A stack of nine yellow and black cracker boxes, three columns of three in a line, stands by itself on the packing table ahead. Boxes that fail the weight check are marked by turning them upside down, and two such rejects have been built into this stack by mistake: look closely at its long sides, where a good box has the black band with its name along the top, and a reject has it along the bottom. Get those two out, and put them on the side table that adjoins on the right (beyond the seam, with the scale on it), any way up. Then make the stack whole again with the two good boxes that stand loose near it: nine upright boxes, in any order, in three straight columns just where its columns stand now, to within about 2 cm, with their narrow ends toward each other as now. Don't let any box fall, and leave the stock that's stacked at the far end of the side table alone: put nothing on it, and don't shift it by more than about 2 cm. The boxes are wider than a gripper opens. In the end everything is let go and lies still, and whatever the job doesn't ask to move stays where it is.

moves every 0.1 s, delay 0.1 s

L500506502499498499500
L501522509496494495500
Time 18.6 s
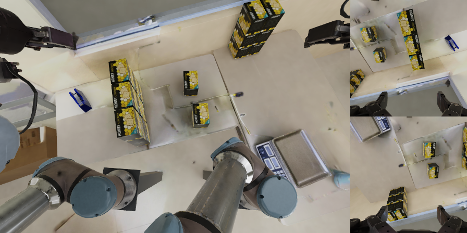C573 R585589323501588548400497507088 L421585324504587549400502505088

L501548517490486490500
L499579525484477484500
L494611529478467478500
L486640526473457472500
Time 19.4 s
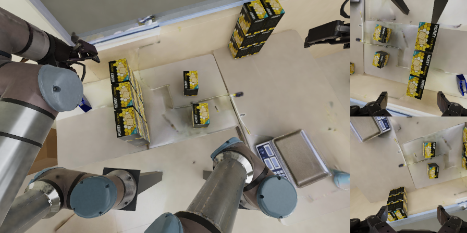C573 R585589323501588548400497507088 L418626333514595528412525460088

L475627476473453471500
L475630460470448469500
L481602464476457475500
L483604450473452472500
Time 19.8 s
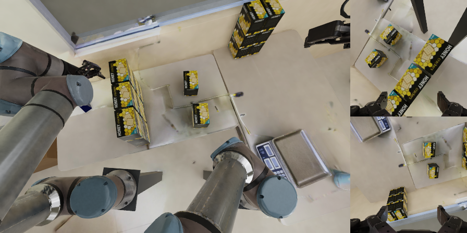C573 R585589323501588548400497507088 L412657328529595515441530425088

L488598441473450470500
L493593433472448469500
L498581431473450469500
L503563438476456473500
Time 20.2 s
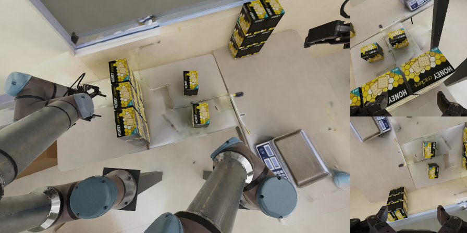C573 R585589323501588548400497507088 L409681315546588509484519403088

L505544452482467479500
L505526468488478486500
L503515482493487492500
L502507490496493496500
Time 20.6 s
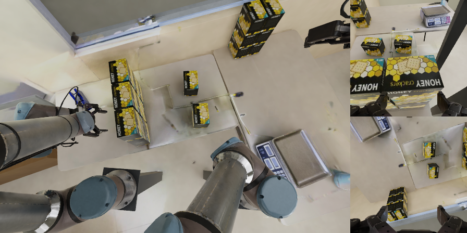C573 R585589323501588548400497507088 L410694303559580512516503401088

L501503496498497498500
L500502498
hold
R500500501
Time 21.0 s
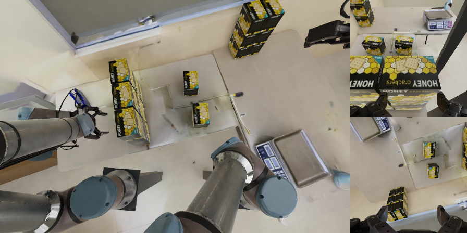C573 R585589323501588548400497507088 L410695301561579512520500402088

R499502504500501501500
R497504508500502503500
R495508514500503505500
R493512520500504507500
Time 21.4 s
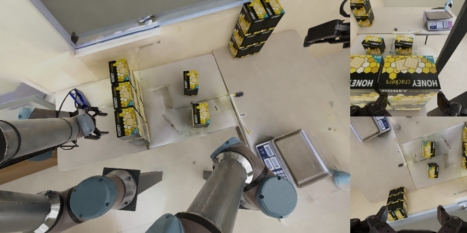C573 R585589324500588548400496508088 L410695301561578512520500402088

R489516527500505510500
R485519533500506512500
R481523538500508514500
R475528543499509516500
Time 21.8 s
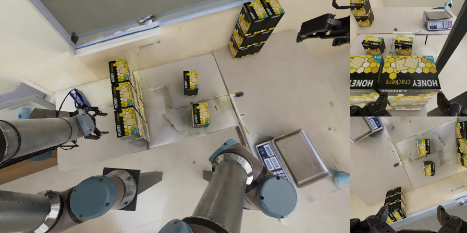C573 R582593329496588548401489512088 L410695301561578512520500402088

R469533546498510518500
R462537549497511520500
R454542550496512521500
R446546551494512522500
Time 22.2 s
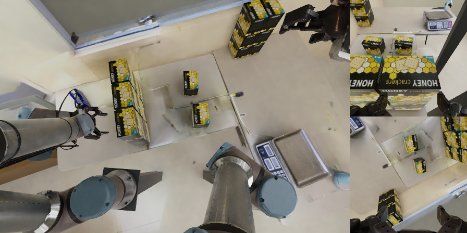C573 R576600340487587547405475520088 L410695301561578512520500402088

R437551549492513523500
R429555547491513524500
R420560543489514524500
R412563538487514524500
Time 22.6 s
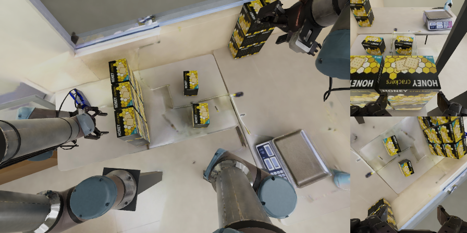C573 R562611352476586544414459532088 L410695301561578512520500402088

R405567531485514524500
R398570523483514524500
R393572515481514523500
R417556508484511517500
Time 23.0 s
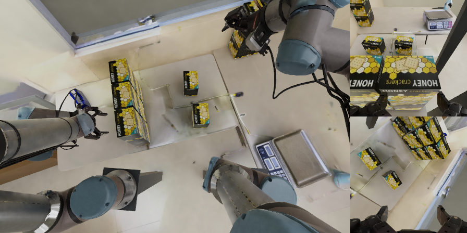C573 R540627361463585538428448546088 L410695301561578512520500402088

R414557500483511517500
R411559492481511516500
R401564484479512516500
R394569475476513516500
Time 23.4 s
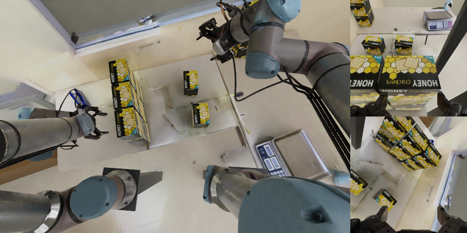C573 R518641361454584530442446561088 L410695301561578512520500402088

R417554478481510512500
R417555470480510511500
R417556463479510511500
R412560454477510510500
